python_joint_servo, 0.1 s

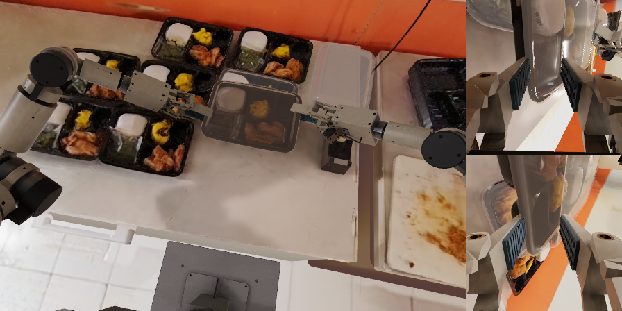R joints 1 65 -12 -72 -44 -25 31, 562 -157 137, 35 80 -49, 3 51 86, 32. L joints -138 -93 120 -73 -67 76 -38, 519 76 136, 4 -86 -51, -4 -51 86, 30. Camera 192 -61 764, 35 7 -94, 17 -98 -1
right.servo_j([0.013, 1.139, -0.217, -1.262, -0.760, -0.442, 0.538])
right.gripper.move(0.032)
left.servo_j([-2.405, -1.628, 2.095, -1.270, -1.177, 1.331, -0.668])
left.gripper.move(0.030)

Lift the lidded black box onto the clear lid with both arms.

right.servo_j([0.012, 1.166, -0.216, -1.217, -0.769, -0.443, 0.548])
right.gripper.move(0.022)
left.servo_j([-2.414, -1.634, 2.093, -1.246, -1.156, 1.301, -0.654])
left.gripper.move(0.025)
